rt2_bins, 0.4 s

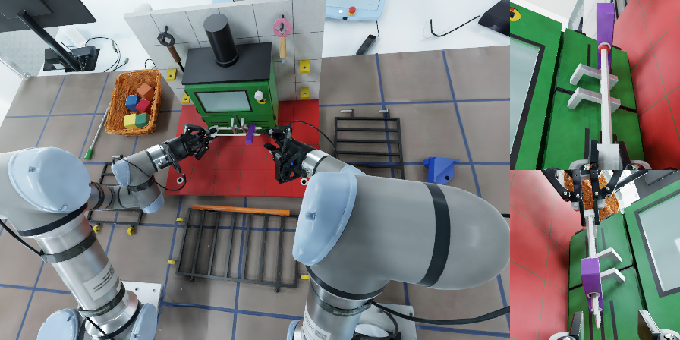R 560 -88 169, 60 73 -33, 52 -4 85, 46. L 602 104 133, 61 -73 -31, -46 0 -89, 17. Camera 160 -198 895, 37 18 -91, 7 -98 -16

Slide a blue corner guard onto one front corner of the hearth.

0 128 128 128 128 128 128 121 128 129 128 128 127 128 127
